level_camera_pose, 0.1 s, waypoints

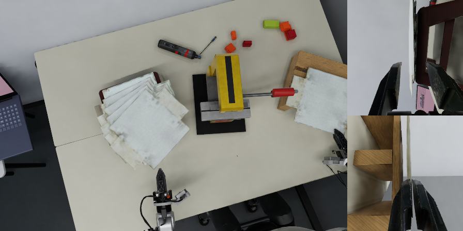R 582 1154 107, -43 -1 90, 1 -100 -1, 2. L -42 1101 -32, -11 0 99, 1 100 0, 34. Camera 1261, 0 99 14, 100 0 0
R646788277457499590501400499002 L489775242489500599501600500034

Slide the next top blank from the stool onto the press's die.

R647792279456500590500400500000 L490775242490500599501600501034
